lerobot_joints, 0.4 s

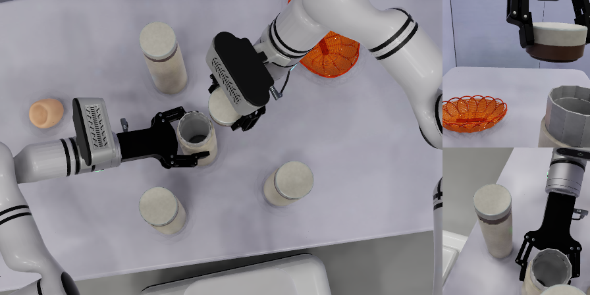R joints 71 86 -101 -60 -91 -101 114, 357 -49 267, -14 40 -90, 95 33 0, 59. L joints -36 -122 51 53 116 99 -81, 342 7 158, 4 -92 -39, -100 -5 3, 63. Camera 150 3 1214, 15 -3 -99, -20 -98 0
{"right_j1.pos": 71.3, "right_j2.pos": 86.5, "right_j3.pos": -100.6, "right_j4.pos": -60.5, "right_j5.pos": -91.3, "right_j6.pos": -101.0, "right_j7.pos": 114.2, "right_grip.pos": 92, "left_j1.pos": -36.3, "left_j2.pos": -121.6, "left_j3.pos": 51.3, "left_j4.pos": 52.8, "left_j5.pos": 116.2, "left_j6.pos": 98.9, "left_j7.pos": -81.0, "left_grip.pos": 98}

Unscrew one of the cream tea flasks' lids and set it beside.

{"right_j1.pos": 53.2, "right_j2.pos": 88.7, "right_j3.pos": -102.8, "right_j4.pos": -76.3, "right_j5.pos": -99.8, "right_j6.pos": -90.2, "right_j7.pos": 128.4, "right_grip.pos": 82, "left_j1.pos": -34.3, "left_j2.pos": -118.1, "left_j3.pos": 56.1, "left_j4.pos": 51.5, "left_j5.pos": 110.3, "left_j6.pos": 98.0, "left_j7.pos": -80.7, "left_grip.pos": 100}
